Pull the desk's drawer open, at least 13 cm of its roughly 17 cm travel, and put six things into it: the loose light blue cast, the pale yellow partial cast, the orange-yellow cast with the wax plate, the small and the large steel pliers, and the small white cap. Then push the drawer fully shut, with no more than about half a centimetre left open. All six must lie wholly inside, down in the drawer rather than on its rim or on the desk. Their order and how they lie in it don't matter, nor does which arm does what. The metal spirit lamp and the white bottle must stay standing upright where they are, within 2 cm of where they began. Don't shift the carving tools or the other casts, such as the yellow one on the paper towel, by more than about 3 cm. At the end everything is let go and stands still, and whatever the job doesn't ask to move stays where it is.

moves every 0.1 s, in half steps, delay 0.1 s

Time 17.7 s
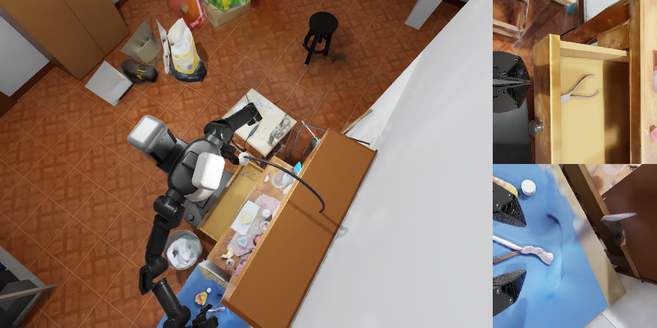C571 R458876158535592516544499410059e394806222 L489909387551577463441500419000e512811440

L503498505
hold
hold
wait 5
R502518496501504502487
R504538495501510502487
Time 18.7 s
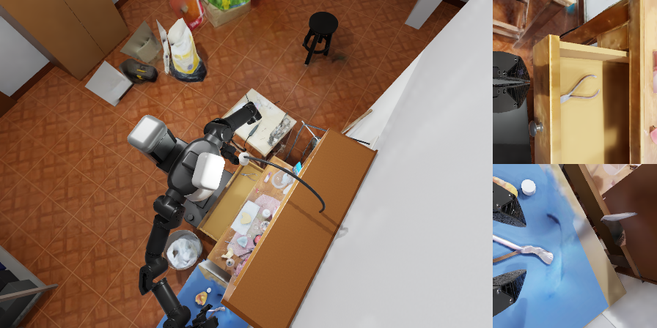C571 R458877158535593515544499410057e395807222 L490909388552577463442500419000e511810441

R504550499503508501486
R502552503503502501492
R501544502
R502536503
R501526502
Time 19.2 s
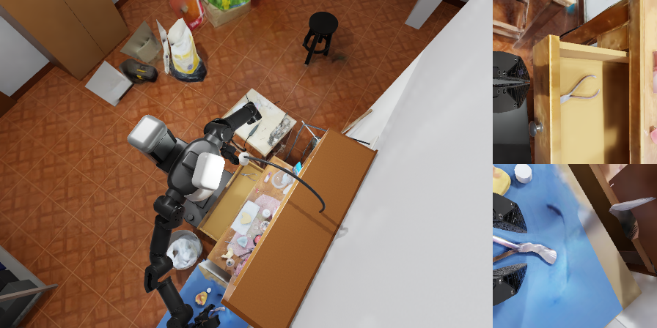C571 R459888157535593515540500408042e400810223 L490909388552577463442500419000e511810441

R501522502
R501514502
R502506503
R501502502500500500460
R501502502500500500460
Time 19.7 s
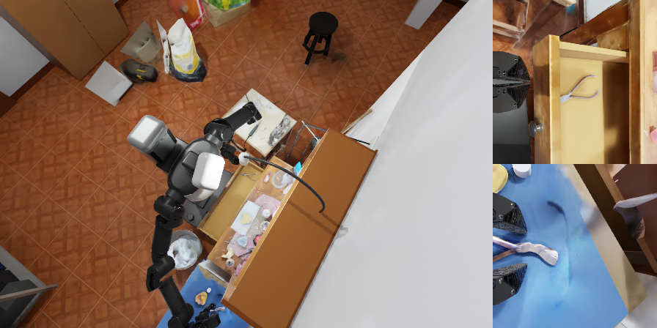C571 R459891157535593515540500408037e402811223 L490909388552577463442500419000e511810441

R501502502500498500469
R499502503500498500482
R499502503500500500482
R499502503500500500482
hold
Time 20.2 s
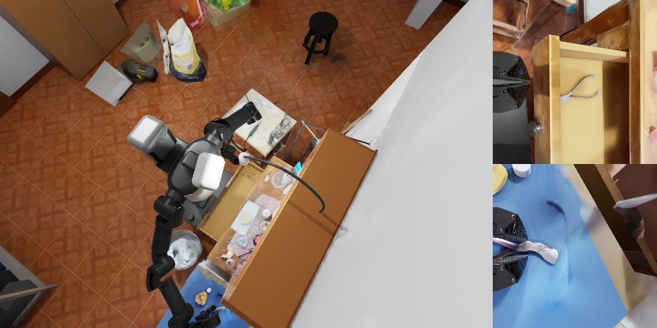C571 R459891157535593515540499408019e401811223 L490909388552577463442500419000e511810441

hold
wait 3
R498478501
R498452501
R499424496
R499414496
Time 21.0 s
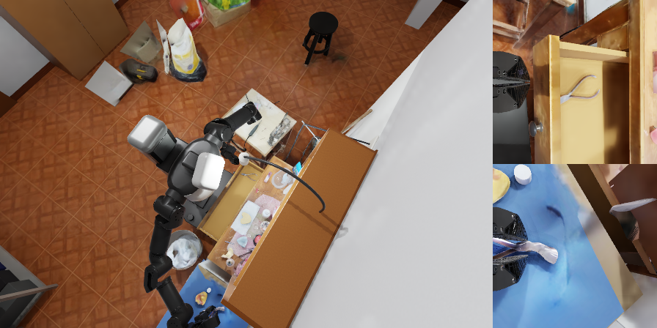C571 R459885158535593515540500408019e398810223 L490909388552577463442500419000e511810441

R501446497
R503480498
hold
hold
hold
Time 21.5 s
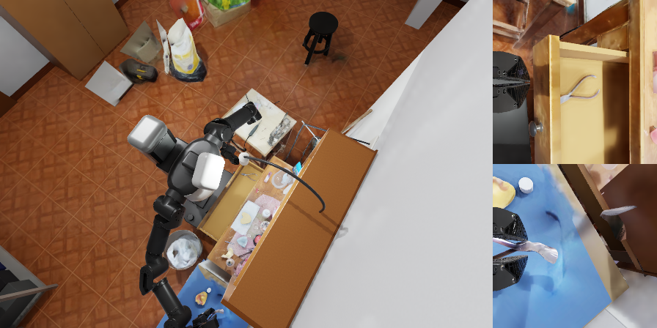C571 R459876157535593515540499408019e394806222 L490909388552577463442500419000e511810441

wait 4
R497496521501494502490
R496494544501488502490
R492492578502476503490
R488492603503468508490
R486494621505462511490
R483496628507458514490
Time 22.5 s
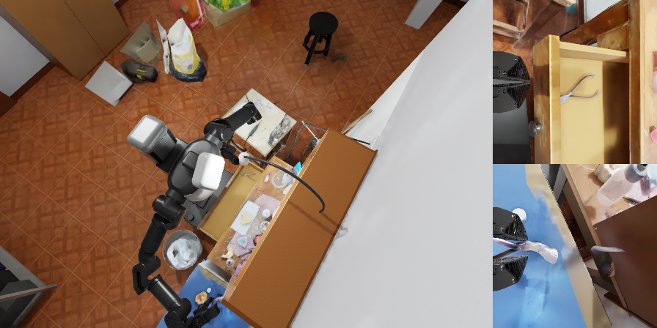C571 R458874175528593523557503418019e385804224 L490909388552577463442500419000e511810441

R484498629508458516490e467464501
R487498630508458516490e475458495
R486504628504458517490
R485508631503458515490
R485510631502460511490
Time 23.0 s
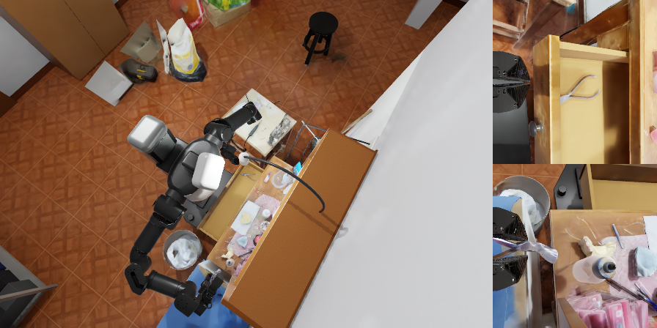C571 R455874208504594535581517444019e378797225 L490909388552577463442500419000e511810441

R487512630502464506490e494468495
R488518632501466502490e496470493
R488522629500466500490
R490530630501468494490
R491530629500470490490
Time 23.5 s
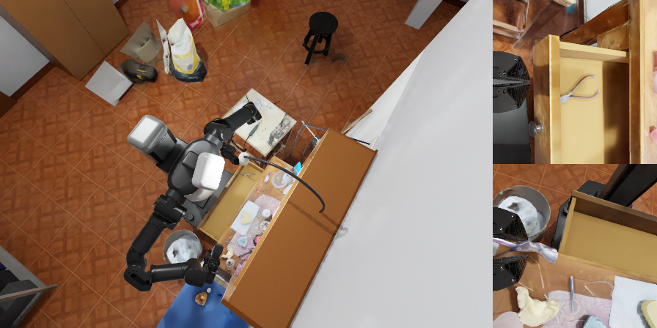C571 R452878240492594534594519472019e376794225 L490909388552577463442500419000e511810441

R492536631503474486490
R493540633503476483490
R494544627505476482490
R496546629508476483490
R495552610507478486490
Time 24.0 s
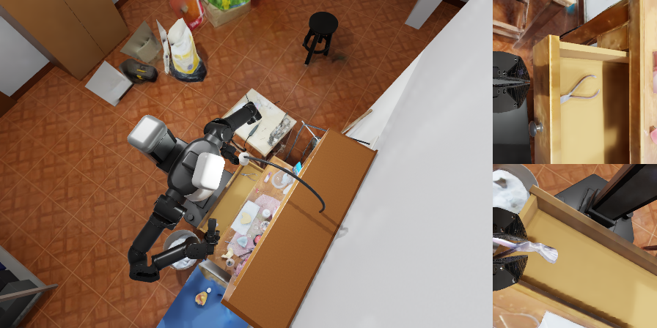C571 R452889271497595532600505494019e375802229 L490909388552577463442500419000e511810441

R496554594508480490490
R497564556505484494490
R496572529503486498490
R497568509500492500490e505542528
R500558510e504536527
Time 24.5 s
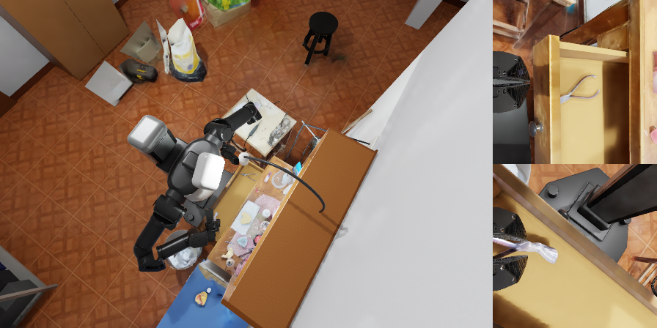C571 R451905287499593536599498510019e375816237 L490909388552577463442500419000e511810441

R499546506
R499538506
R502530503
R501524504500498500490
R501514504500498500514
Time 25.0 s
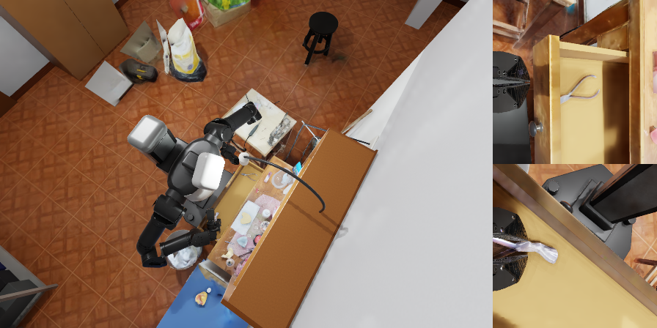C571 R451915288498593536599498511019e376822241 L490909388552577463442500419000e511810441

R501504504502500499514
R501500502502500499512
R500500500500500500505
hold
hold
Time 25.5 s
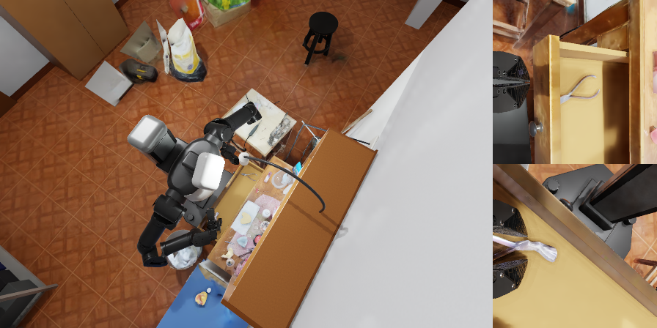C571 R451916289498593536599498511031e376822241 L490909388552577463442500419000e511810441

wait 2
R499476498
R499450496
R499436491
R498432489500498500500
R486440469501490504500
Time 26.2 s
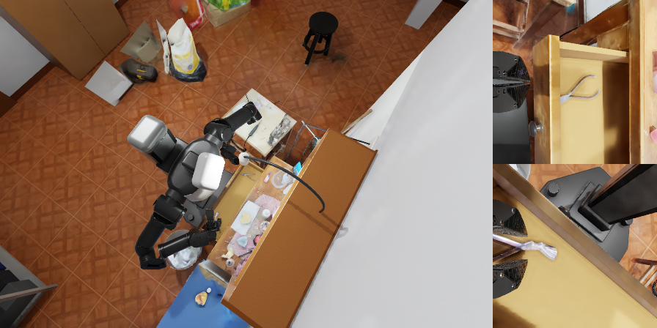C571 R451906287498593536599498511031e375817237 L490909388552577463442500419000e511810441

R477448448500486507500
R466450414497480509509
R459446400499474513509
R458450381496476512514e511410456
R460454377495478511510
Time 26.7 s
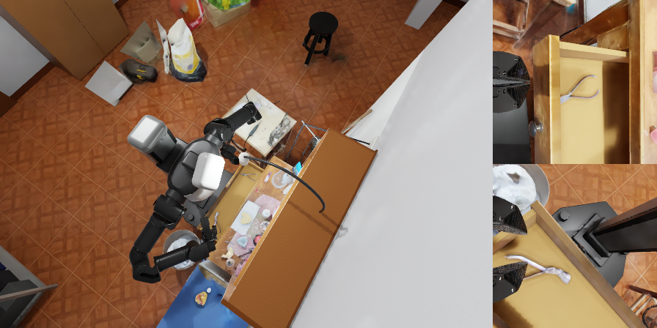C571 R442892271483592536595506529039e378798226 L490909388552577463442500419000e511810441

R462462373491488508514
R472468369488498503511
R481476365484510498515
R487484364481520494511
R496494362478532489514
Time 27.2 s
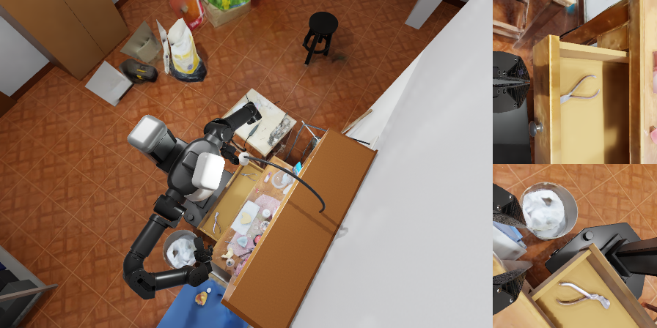C571 R436883239481594527595510531059e386767219 L490909388552577463442500419000e511810441

R505500366477542484510
R505498366475540485514
R505496366474536486511
R504490367476532490511
R498484369478528493506
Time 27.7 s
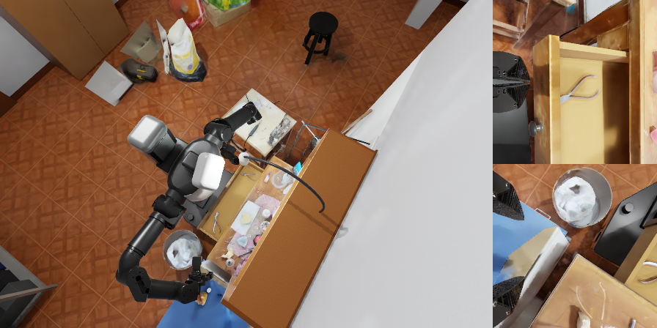C571 R438882205500600509600500498078e386755221 L490909388552577463442500419000e511810441

R497480371481522494500
R494478381485516496500
R493478401487512499500
R494480420490508500500
R497490461494504499500
